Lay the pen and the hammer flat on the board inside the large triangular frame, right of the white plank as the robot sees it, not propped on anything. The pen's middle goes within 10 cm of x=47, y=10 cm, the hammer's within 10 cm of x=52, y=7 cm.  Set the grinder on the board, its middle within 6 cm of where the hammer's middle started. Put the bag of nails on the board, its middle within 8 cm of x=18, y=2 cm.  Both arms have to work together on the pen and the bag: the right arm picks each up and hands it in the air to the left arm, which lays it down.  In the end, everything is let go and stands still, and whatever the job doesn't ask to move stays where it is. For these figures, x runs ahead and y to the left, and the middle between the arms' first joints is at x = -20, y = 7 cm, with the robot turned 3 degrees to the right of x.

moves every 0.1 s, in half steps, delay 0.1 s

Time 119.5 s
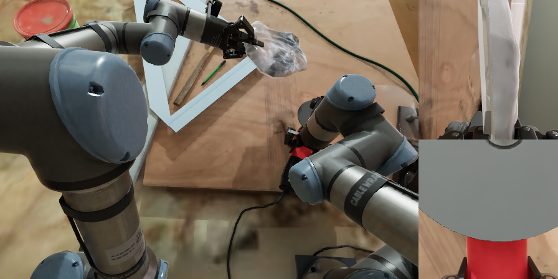C564 R565677321500600500589500455055 L536636388594533489534406509021

hold
R500512500
R500522500
R500532500
R500538498
R500530498500500500532
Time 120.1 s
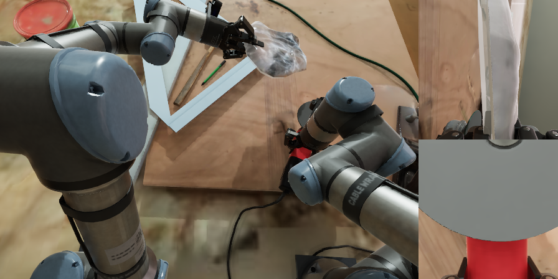C564 R566679321500600500589500455055 L536636388594533489534406509021

R500522498500500500532
R500512500500500500532
R500506500500500500532
R500504500500500500531
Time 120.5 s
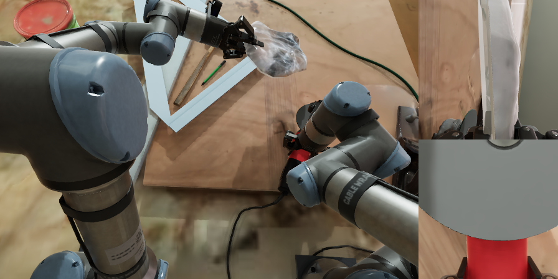C564 R566682321500600500589500455064 L536636388594533489534406509021

R500504498500500500515
R500504496
R502504496
R502504496
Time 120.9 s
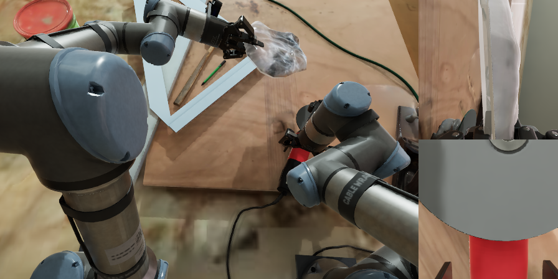C564 R565682321500600501589501455087 L536636388594533489534406509021

R500502496
R500502498
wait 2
R500488498
R500472498
R500434498
R500400498
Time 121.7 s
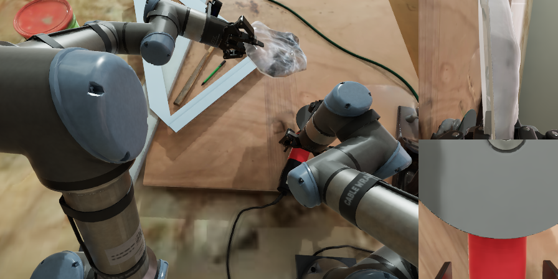C564 R566681321500600500589500455087 L536636388594533489534406509021

R506370498
R510348499
R534340498
R556338497
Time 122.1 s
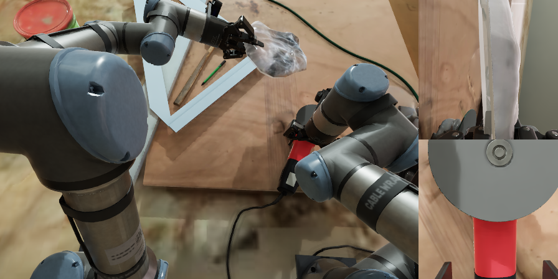C564 R566667321500600500589500455087 L536636388594533489534406509021

R574348497
R584356497
R576382497
R566406498
